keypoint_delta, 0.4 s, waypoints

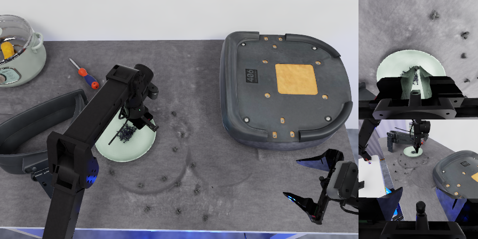R 261 667 213, -70 57 43, 52 -1 86, 87. L -147 817 443, 0 100 -1, 73 -1 -69, 13. Camera 850, -2 87 49, 100 2 0

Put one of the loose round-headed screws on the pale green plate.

R500500500498500496503500504 L508488502523500495493500524
